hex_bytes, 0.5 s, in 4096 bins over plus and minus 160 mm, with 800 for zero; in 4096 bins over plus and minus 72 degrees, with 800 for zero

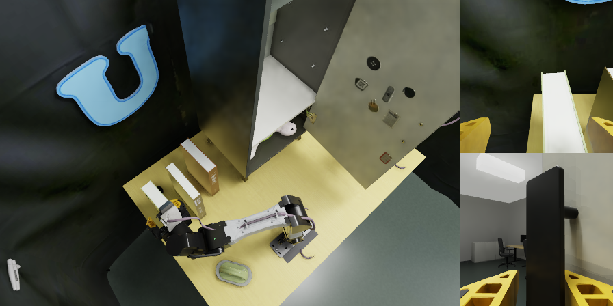R 559 743 458, -6 -47 -88, -100 -1 8, 29. L -224 944 267, -69 23 69, 72 7 69, 73. Camera 1264, 0 89 45, 100 0 0

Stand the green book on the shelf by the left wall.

800800800800800800B0A68E84A67B82F8C27FE367
